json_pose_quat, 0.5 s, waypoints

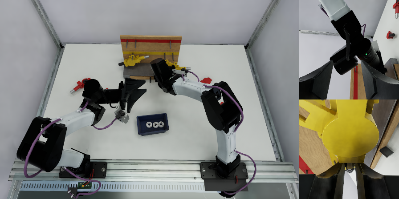R 481 -19 116, 85 -5 -53, -53 -1 -85, 17. L 271 45 255, 2 -100 6, -6 -6 -100, 54. Camera -174 16 938, 50 0 -87, 1 -100 0
{"right": {"position": [0.481, -0.019, 0.116], "rotation": [0.324, -0.613, 0.623, -0.362], "gripper": 0.017}, "left": {"position": [0.271, 0.045, 0.255], "rotation": [0.014, 0.029, -0.686, 0.727], "gripper": 0.054}}

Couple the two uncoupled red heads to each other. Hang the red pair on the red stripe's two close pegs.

{"right": {"position": [0.492, -0.013, 0.112], "rotation": [0.329, -0.620, 0.614, -0.361], "gripper": 0.000}, "left": {"rotation": [0.012, 0.031, -0.688, 0.725]}}
